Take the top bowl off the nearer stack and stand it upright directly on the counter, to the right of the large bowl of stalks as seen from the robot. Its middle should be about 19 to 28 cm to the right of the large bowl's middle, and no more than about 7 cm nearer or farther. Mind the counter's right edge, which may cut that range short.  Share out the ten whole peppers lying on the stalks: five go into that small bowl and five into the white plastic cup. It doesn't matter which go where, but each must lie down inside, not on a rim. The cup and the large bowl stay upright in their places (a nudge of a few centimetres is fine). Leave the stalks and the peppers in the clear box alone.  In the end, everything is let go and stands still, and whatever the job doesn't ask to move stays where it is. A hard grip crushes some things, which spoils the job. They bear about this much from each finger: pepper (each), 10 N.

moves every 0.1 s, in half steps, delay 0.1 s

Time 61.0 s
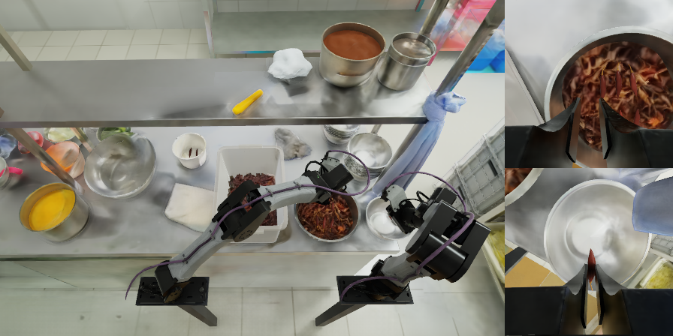C558 R615743354479582553579482559008 L558745373519582554592504462023

L531504508504506493500
L527506506501506494500
L524502503501506494500
L520498502501506494500
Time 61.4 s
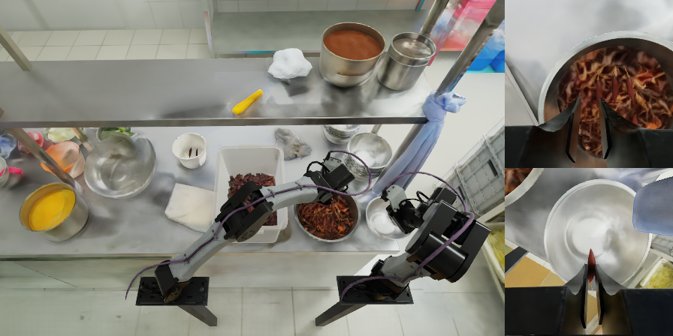C558 R615743354479582553579482559008 L560746374520582554592503461023

L516496501503504495500
L516494501503504495500
L516494501503504495500
L516494501503504495500
L514496501503504495500
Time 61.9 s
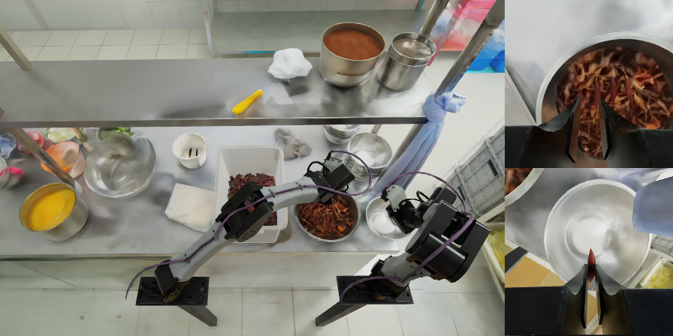C558 R615743354479582553579482559008 L560746374521582554592503460023

L510496500
L506498499
hold
L498502498
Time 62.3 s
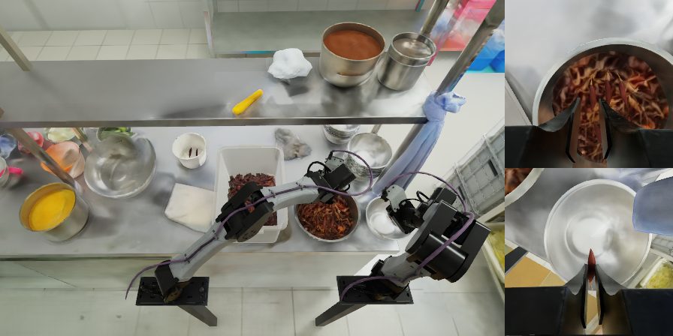C558 R615743354479582553579482559008 L562746375524580555591501459023

L496502497
L495504497
L495504497
L496502497
hold
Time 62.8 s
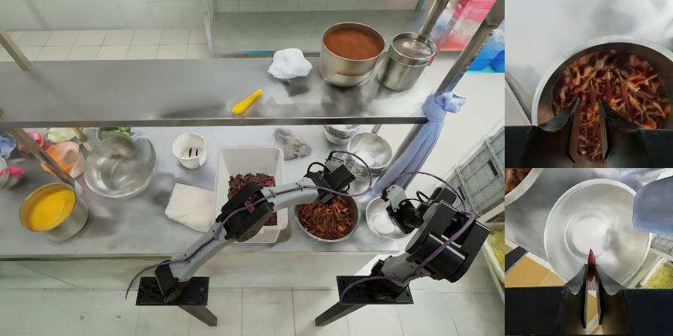C558 R616743353479582553579482559008 L562747374523581554591502459023

L500494500
L500494500
L500496500
L500496500
L500496500
L500494500
L500496500
L500496502
L500496502
L503506495
L506516489
L506516489
L506512493
L502508500
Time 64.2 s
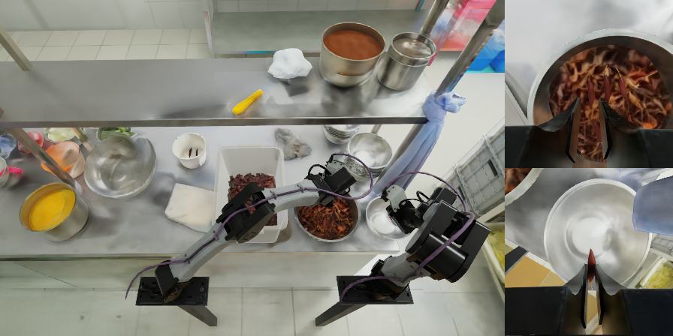C558 R616743353479582553579482559008 L562748372523581554591502458023

L499506504
L502522509
L506534511
L504542509
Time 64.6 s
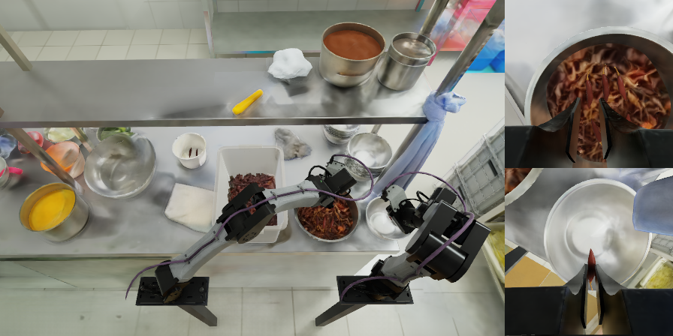C558 R616743353479582553579482559008 L563748372524581554591501458023

L499554504
L495556503
L491556502
L492556500
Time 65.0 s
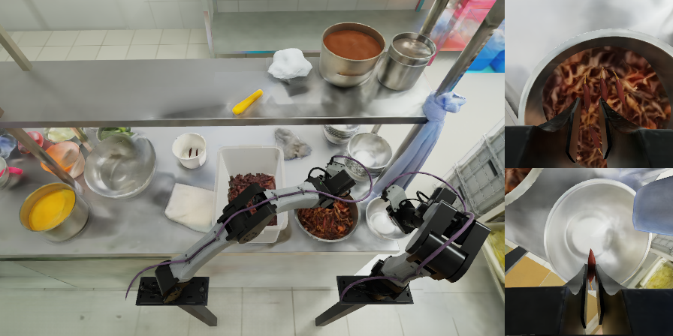C558 R616743353479582553579482559008 L564751373525580554591501458023

L490558498
L490552498
L492544498
L494536499
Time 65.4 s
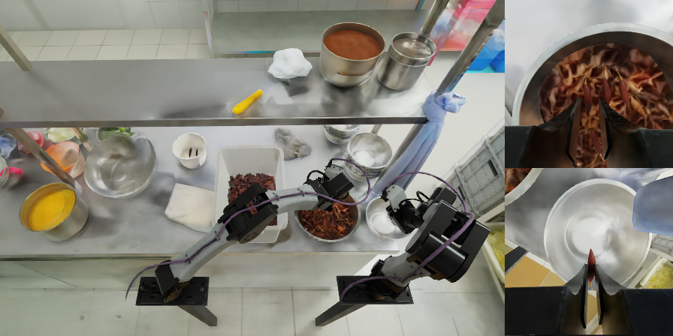C558 R616743353479582553579482559008 L563754372525580554591501458023

L494532501
L492534498
L492534498497496505500
L492532498497498505500
